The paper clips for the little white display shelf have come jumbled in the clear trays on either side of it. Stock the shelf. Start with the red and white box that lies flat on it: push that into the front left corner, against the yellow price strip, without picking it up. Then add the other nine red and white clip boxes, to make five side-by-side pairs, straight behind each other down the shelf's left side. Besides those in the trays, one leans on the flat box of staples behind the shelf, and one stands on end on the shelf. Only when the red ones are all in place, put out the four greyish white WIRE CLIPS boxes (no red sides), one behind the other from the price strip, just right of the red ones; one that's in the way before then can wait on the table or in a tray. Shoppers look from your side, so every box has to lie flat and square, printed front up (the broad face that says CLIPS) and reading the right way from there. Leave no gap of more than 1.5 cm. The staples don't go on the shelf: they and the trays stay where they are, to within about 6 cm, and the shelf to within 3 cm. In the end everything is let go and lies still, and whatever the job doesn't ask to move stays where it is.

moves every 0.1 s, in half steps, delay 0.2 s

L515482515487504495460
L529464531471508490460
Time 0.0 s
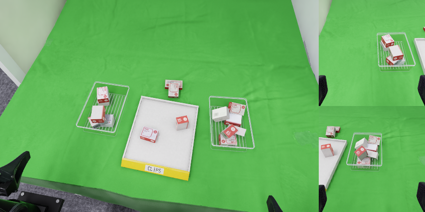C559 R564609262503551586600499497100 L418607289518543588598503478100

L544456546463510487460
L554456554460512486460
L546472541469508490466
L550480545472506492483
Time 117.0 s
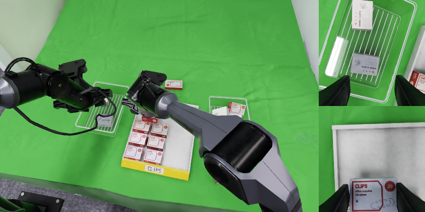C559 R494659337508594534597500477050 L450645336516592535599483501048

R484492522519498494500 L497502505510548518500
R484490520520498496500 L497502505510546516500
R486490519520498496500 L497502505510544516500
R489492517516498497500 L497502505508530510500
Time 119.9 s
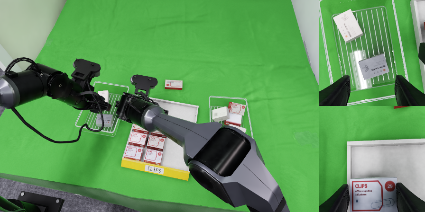C559 R490663342512586550597500477050 L450645337517592535592498461048

R500512492
R500508492
R500508492
R500508492
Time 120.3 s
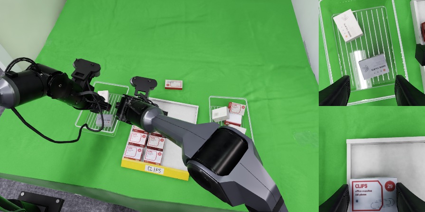C559 R490665342512586550597500477050 L450645337517592535592498461048

R501508494
R501504496
hold
hold
hold
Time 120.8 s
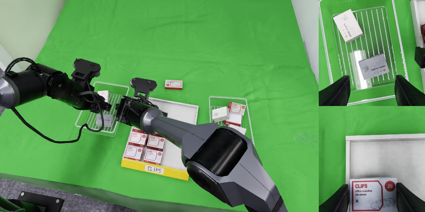C559 R490665341512586550597499477050 L450645337517592535592498461048

R502502498500500500514
R502502500500500500508
hold
hold
hold
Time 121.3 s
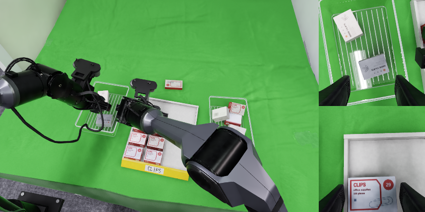C559 R490666341513586550597499477058 L450645337517592535592498461048

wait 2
R498486498
R497476495
R498466492
R496458491
R498456488
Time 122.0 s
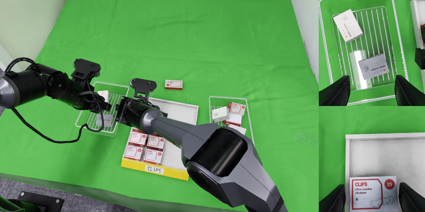C559 R490665341512586550597499477058 L450645337517592535592498461048

R499460486
R529476484489500494500
R557488482481498490500
R575500478477498487500
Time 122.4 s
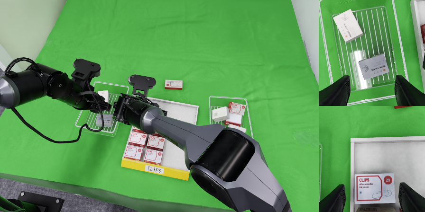C559 R489659340512586550598499478058 L450645337517592535592498461048

R591508475472500485500
R594508472470500486500
R588506469473498487500
R586504463471498490500
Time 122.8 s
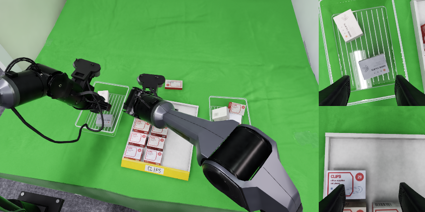C559 R500659337517590541598491480058 L450645337517592535592498461048

R585504457470498492500
R581504456470498494500
R577502451468496494500
R577502447469496496500
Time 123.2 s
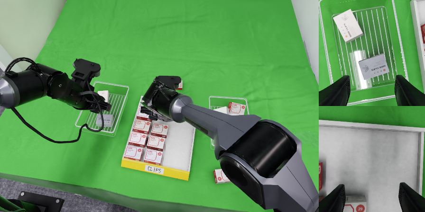C559 R515660331522594527597482484058 L450645337517592535592498461048

R572500446469496496500
R569500440467496501500
R568498435465494501500
R562498436468494503500
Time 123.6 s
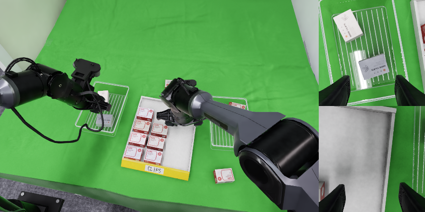C559 R527660324523596512597478490058 L450645337517592535592498461048

R559498430467494507500
R556496425467496509500
R549496430469496509500
R543492425468496511500
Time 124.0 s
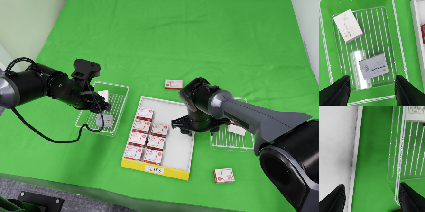C559 R537659314521598497598479497058 L450645337517592535592498461048

R540492420468494515500
R536490427470496514500
R528490429473496516500
R520490432475496518500
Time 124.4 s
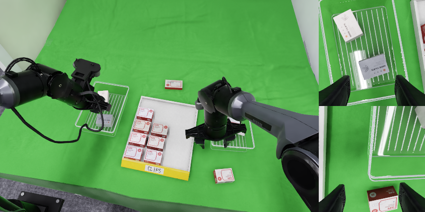C559 R545658303516597483599484503058 L450645337517592535592498461048

R517490435477496517500
R513490444481498516500
R509500457484498514500
R505508466488500511500
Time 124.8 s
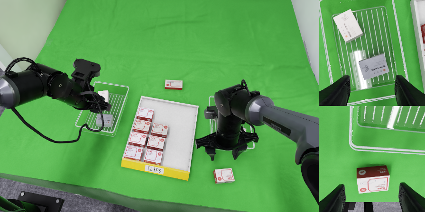C559 R549657294510596473599492507058 L450645337517592535592498461048

R500514473490500508500
R498514480493500508500
R499514484493500508500
R499516484493500508500
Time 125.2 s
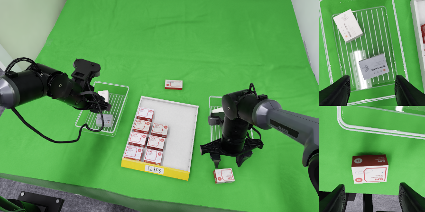C559 R550658290507595469600496509058 L450645337517592535592498461048

R498516482493502508500
R497516484493502508500
R498510488495502505500
R496506493495502505500
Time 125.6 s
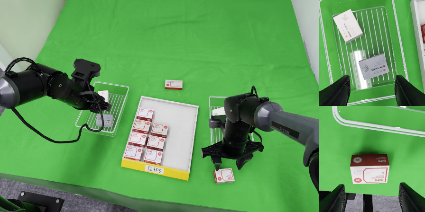C559 R550660289505594467600498509058 L450645337517592535592498461048

R496506493
R496504493
R496504493
R496504493
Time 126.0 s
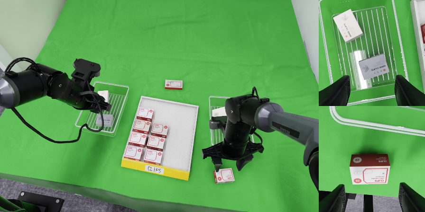C559 R550660289504594467600499509058 L450645337517592535592498461048

R497502495
hold
hold
hold
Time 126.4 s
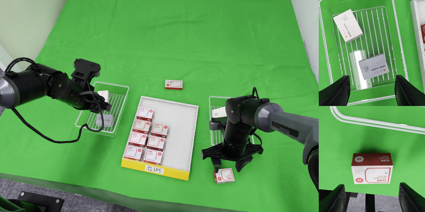C559 R550661288502594466600501508058 L450645337517592535592498461048

hold
R501514494500502498511
R500524490500502498511
R500528490500502500506
R499522494
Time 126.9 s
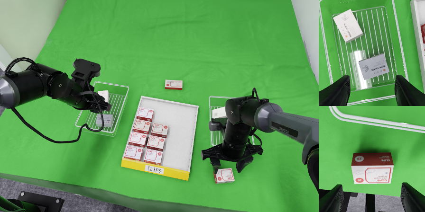C559 R550663287502593465600500508068 L450645337517592535592498461048

R497518497
R498518498
R499518496
R499518496
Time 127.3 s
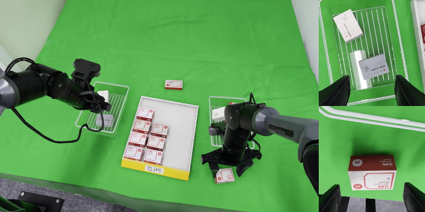C559 R550666285502593464600501508068 L450645337517592535592498461048

R499518496
R498516498
R498510500
R498504500
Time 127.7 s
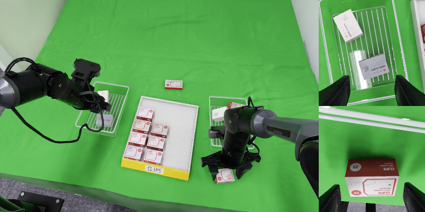C559 R550668284502593464600501508068 L450645337517592535592498461048

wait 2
R497500503
R497500503
hold
R498500502502502500475
R500500502502502500475
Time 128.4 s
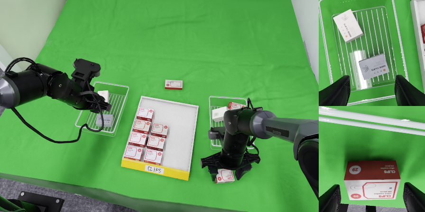C559 R550669284502594465600501507068 L450645337517592535592498461048

R500500502500502500487
R500500500500500500492
R500500500500500500493
R500500500500500500493
